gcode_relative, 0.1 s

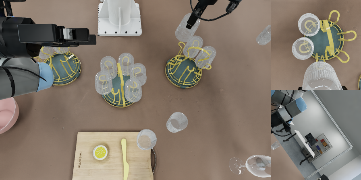R 594 -64 539, 1 100 0, 58 -1 81, 87. L 314 284 303, -7 -5 -100, 81 -59 -2, 66. Camera 834 -16 815, -40 9 -91, 7 100 7

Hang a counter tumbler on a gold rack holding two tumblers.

T1 G91 G1 X0.0 Y-0.3 Z0.0 A0.0 B0.0 C0.0 S87.6
T2 G91 G1 X0.8 Y0.7 Z-5.8 A0.0 B0.0 C0.0 S26.0
